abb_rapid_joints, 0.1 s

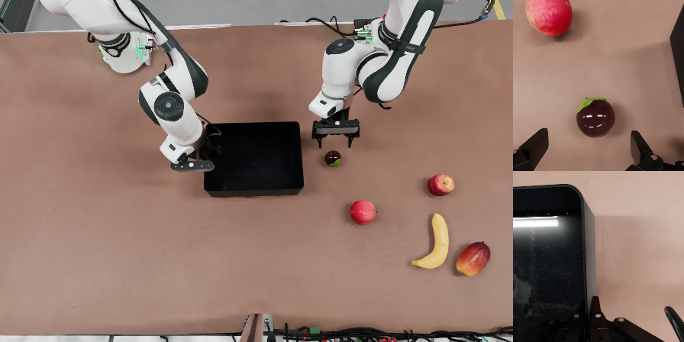R joints 25 23 12 -116 0 140 35, 481 -157 97, -2 6 -100, 2 -100 -6, 5. L joints -21 7 -12 -144 54 156 -77, 437 275 90, 36 13 -92, -6 -98 -16, 89. Camera 863 31 1046, -34 -2 -94, 0 100 -2
T_ROB_R: MoveAbsJ [24.6,22.6,11.5,-115.8,-0.3,139.7,35.2], vmax, fine, tool0;
T_ROB_R: g_MoveTo 4.7;
T_ROB_L: MoveAbsJ [-21.2,6.6,-12.2,-144.3,54.3,156.3,-76.7], vmax, fine, tool0;
T_ROB_L: g_MoveTo 89.3;

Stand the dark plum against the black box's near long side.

T_ROB_R: MoveAbsJ [26.0,26.1,10.3,-113.7,-2.3,142.1,38.2], vmax, fine, tool0;
T_ROB_R: g_MoveTo 0.2;
T_ROB_L: MoveAbsJ [-22.1,7.3,-12.1,-142.8,57.1,153.7,-79.0], vmax, fine, tool0;
T_ROB_L: g_MoveTo 89.6;
